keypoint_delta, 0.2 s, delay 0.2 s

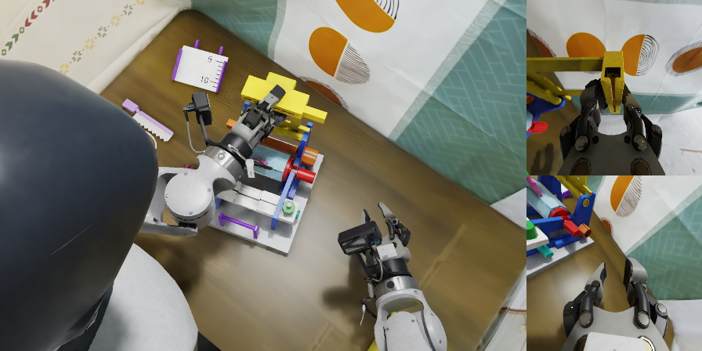R 213 954 268, -13 23 96, 85 -47 23, 31. L 25 824 442, 58 4 81, 2 -100 3, 22. Camera 1105, 0 94 33, 100 0 0

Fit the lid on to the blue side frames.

R500500500496502499504498501 L506487517500548499499505496
